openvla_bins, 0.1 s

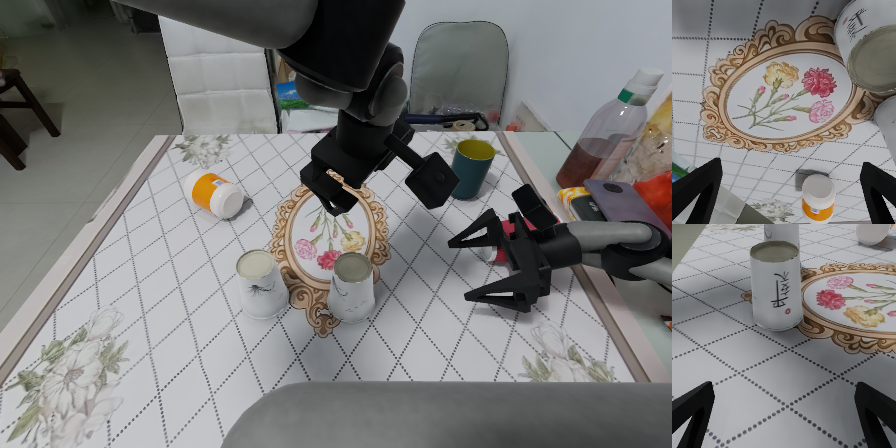R 181 61 469, -92 27 27, 0 -71 70, 89. L 23 -50 435, -6 46 88, -61 69 -40, 89. Base. Camera 452, 0 -70 -72

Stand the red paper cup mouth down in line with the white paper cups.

132 124 129 128 138 119 254 128 128 128 128 128 128 255 128 128 128
